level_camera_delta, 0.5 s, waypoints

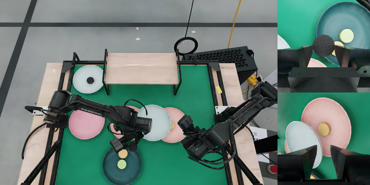R 221 890 197, -36 85 39, 60 53 -60, 25. L -33 910 127, 10 90 -42, -82 -17 -55, 43. Camera 1018, 0 91 41, 100 0 0

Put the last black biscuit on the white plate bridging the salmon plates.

R500500500 L602530632505478481485
